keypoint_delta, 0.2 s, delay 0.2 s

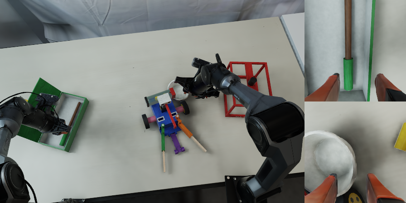R 119 803 376, -18 97 18, 93 22 -29, 25. L -359 782 229, 16 99 5, 95 -14 -27, 37. Camera 867, -3 92 39, 100 4 0

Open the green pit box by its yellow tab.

R500500500496499501504501499 L494511516488504500497499499
